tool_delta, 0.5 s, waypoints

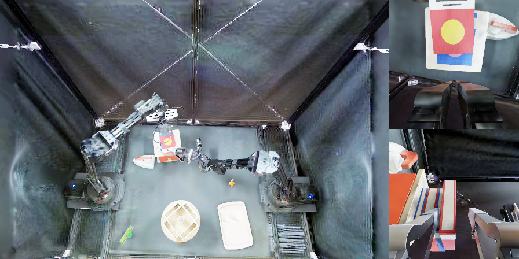R -90 1088 406, -93 0 36, -1 -100 -1, 35. L -140 1034 538, 1 100 -3, -98 0 -21, 0. Camera 1256, 2 90 44, 100 -2 0

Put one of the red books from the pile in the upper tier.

R495497503500500501465 L500500500500500500500
